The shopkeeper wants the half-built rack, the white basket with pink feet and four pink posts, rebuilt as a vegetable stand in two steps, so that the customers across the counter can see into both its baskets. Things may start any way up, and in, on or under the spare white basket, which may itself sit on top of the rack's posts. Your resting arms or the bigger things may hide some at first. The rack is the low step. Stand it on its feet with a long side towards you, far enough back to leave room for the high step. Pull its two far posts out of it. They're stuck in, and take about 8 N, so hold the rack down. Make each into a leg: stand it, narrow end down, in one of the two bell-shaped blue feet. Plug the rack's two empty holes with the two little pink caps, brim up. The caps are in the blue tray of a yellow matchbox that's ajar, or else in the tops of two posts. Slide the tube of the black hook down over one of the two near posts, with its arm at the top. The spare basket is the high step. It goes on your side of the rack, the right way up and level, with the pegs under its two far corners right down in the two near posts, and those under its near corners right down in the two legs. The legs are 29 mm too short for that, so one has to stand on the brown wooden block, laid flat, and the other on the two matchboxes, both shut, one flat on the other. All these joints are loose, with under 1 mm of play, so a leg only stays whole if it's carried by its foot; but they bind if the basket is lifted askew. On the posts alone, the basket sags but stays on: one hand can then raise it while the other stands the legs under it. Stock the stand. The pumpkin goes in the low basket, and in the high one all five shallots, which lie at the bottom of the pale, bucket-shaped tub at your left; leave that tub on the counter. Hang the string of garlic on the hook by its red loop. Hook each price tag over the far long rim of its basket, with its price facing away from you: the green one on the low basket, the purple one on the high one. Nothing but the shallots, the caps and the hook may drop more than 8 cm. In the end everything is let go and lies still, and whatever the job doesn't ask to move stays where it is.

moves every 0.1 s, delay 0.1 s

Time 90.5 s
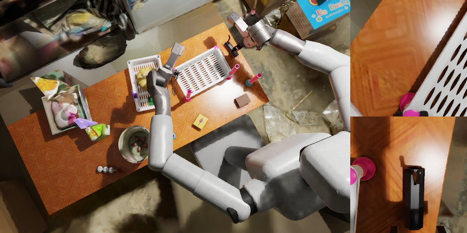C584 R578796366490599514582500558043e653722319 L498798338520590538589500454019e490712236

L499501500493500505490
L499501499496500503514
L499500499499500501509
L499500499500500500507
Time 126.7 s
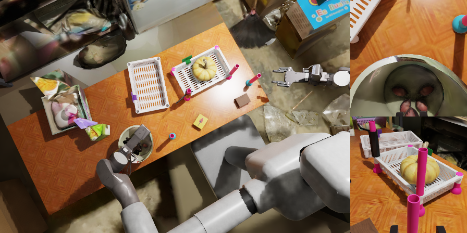C584 R613774324404526512513500599043e718697284 L457777248518594530577506437018e487676169

L541476511507470500490
L541489529508469500490e513508472
L528506547506481499490e484548488
L514515563505493498490
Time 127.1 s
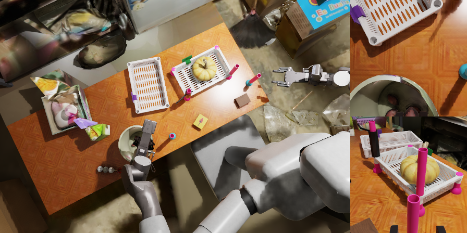C584 R613774324404526512513500599043e718697284 L468770255499591542596512476018e494670163

L498521568504498499490
L493524566503500498490
L492525567503499496490
L493523572504499496490e500576562
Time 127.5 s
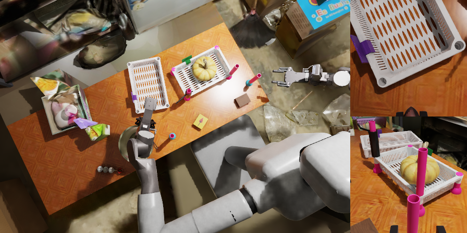C584 R613774324404526512513500599043e718697284 L466780279497590543597513479018e484707172

L494521571503500498490
L491522566
L490523565
L489524564
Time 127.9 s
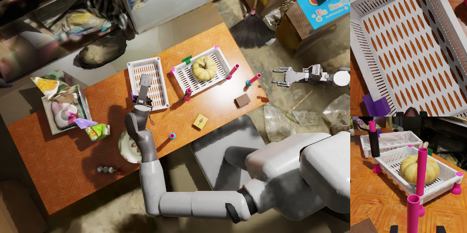C584 R613774324404526512513500599043e718697284 L461791305498589545597512480018e485728197

L492529555
L493535545
L496537524
L499535508
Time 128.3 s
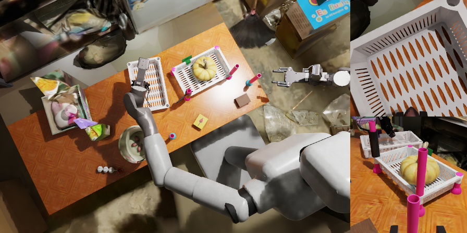C584 R613774324404526512513500599043e718697284 L458804325499589546597512480018e490732220

L500521500500500499515
L503508500500500499515
L502499502500500500513
L502498502
